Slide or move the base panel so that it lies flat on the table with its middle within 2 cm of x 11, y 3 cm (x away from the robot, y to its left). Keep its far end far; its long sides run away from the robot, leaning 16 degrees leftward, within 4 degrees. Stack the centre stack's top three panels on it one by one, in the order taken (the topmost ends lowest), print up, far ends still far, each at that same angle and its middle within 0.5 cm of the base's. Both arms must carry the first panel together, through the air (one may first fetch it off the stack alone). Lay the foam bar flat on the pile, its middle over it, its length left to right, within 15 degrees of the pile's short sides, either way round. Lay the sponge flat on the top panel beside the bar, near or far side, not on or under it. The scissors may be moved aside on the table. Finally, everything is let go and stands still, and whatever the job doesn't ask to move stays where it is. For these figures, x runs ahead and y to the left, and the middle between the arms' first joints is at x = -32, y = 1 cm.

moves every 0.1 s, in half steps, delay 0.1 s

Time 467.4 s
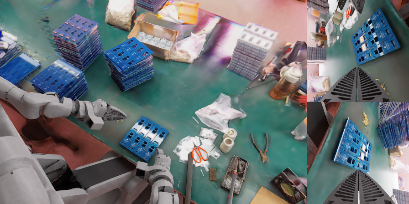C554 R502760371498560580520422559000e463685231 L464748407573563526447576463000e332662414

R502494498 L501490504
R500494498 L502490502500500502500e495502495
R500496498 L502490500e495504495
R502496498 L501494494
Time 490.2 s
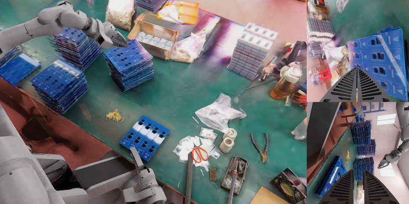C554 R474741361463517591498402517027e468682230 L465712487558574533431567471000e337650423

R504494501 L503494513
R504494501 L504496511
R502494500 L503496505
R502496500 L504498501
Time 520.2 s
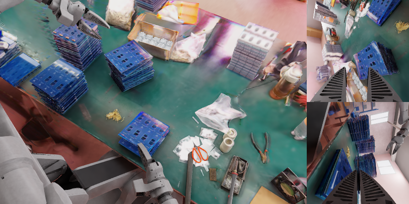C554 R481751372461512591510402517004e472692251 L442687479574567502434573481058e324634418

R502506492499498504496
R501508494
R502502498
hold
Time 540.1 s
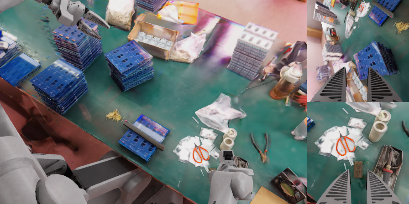C554 R560764343502592540600500494044e501668253 L442687479574567502434573481058e324634418

R502540531500500500495
R501526523500500498495
R503512515
R503508505
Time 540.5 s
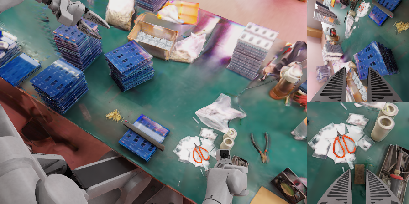C554 R560770347502592539600500494037e501671257 L442687479574567502434573481058e324634418

R502508502
R502508500502498500495
R502506500502498500495
R500502500500500500494
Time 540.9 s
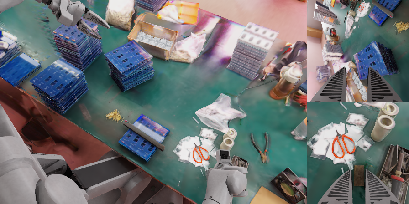C554 R561771347502592540600500494032e500671257 L442687479574567502434573481058e324634418

R500502502500500500494
R500502502500500500494
hold
hold
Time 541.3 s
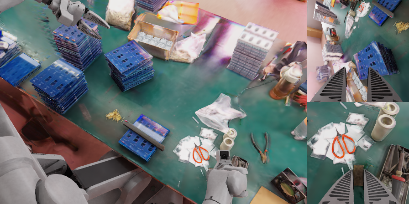C554 R560771347502592540600500494027e500672258 L442687479574567502434573481058e324634418

hold
R502500500500500500495
R502498500500500500495
R502498500500500500495
R500500500500500500494
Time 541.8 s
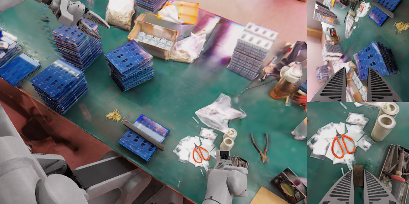C554 R561771347502592540600500494024e500672258 L442687479574567502434573481058e324634418

R500500500500500500495
R500500500500500500495
R498484500500500500494
R498466500500500500495
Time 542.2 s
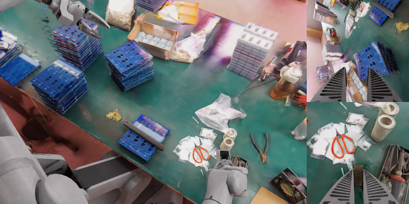C554 R560771347502592540600500495022e501671257 L442687479574567502434573481058e324634418

R491452504500498500495
R484448509500494500507
R477444512500490500500
R473442513502490500500
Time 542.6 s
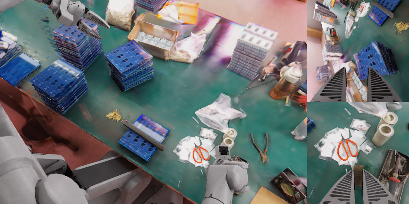C554 R557761348501592540600500499021e502668255 L442687479574567502434573481058e324634418

R482462509502494500500
R493484503
R498496502
R498496502
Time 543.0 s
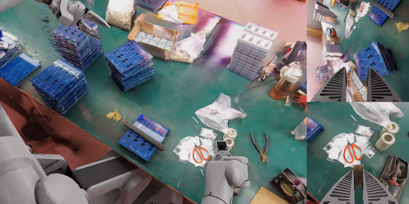C554 R556757349500592540600500501021e503666254 L442687479574567502434573481058e324634418

R498496502
R498496502
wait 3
R476498519
R453496539
R441498549
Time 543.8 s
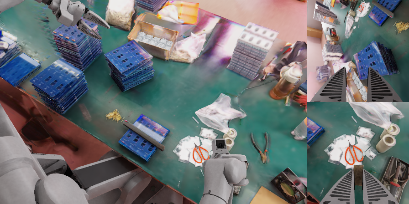C554 R552756353500591540600500501021e503667255 L442687479574567502434573481058e324634418

R459502530
R461502531
R451500539
R439498551
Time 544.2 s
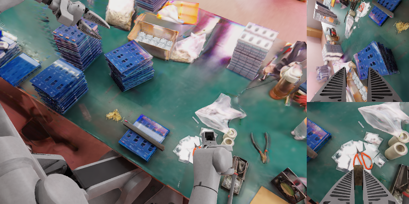C554 R543755360500591540600500501021e502670258 L442687479574567502434573481058e324634418

R458500534
R458500534
R451500541
R437500550
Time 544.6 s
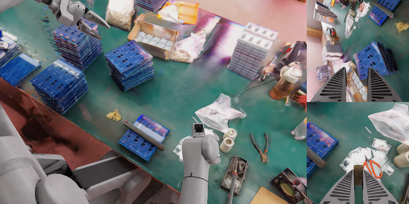C554 R534754368500592540600499501021e500673263 L442687479574567502434573481058e324634418

R456500534
R459498532
R453498541
R437498550
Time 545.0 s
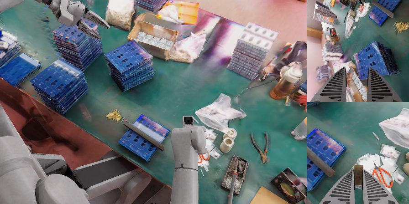C554 R526754375500592540600499501021e499677269 L442687479574567502434573481058e324634418

R456500534e498504530
R462498535
R461494543
R453492551
